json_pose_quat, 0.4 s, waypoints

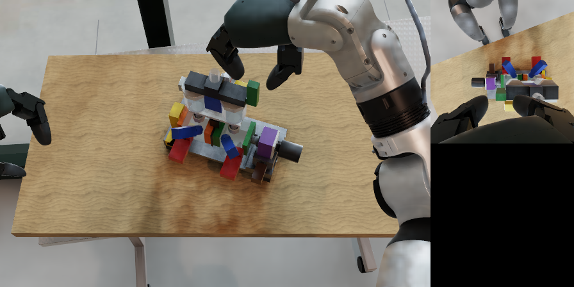R 341 -25 322, -23 9 -97, 35 94 0, 30, tips -27 58 124, -24 95 121, -53 37 50. L 278 262 243, -36 -58 -73, 92 -37 -16, 45, tips 21 53 121, 23 105 118, 49 35 47. Camera 1 3 803, 46 3 -89, 1 -100 -3
{"right": {"position": [0.341, -0.025, 0.322], "rotation": [0.120, -0.178, -0.977, -0.022], "gripper": 0.030, "thumb": [-0.027, 0.058, 0.124], "index": [-0.024, 0.095, 0.121], "middle": [-0.053, 0.037, 0.050]}, "left": {"position": [0.278, 0.262, 0.243], "rotation": [0.139, 0.755, 0.544, -0.338], "gripper": 0.045, "thumb": [0.021, 0.053, 0.121], "index": [0.023, 0.105, 0.118], "middle": [0.049, 0.035, 0.047]}}

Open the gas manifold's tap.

{"right": {"position": [0.342, -0.025, 0.322], "gripper": 0.035, "thumb": [-0.027, 0.059, 0.124], "index": [-0.024, 0.094, 0.121]}, "left": {"position": [0.281, 0.262, 0.249], "rotation": [0.151, 0.756, 0.544, -0.331], "gripper": 0.051, "thumb": [0.021, 0.054, 0.121], "middle": [0.049, 0.035, 0.046]}}
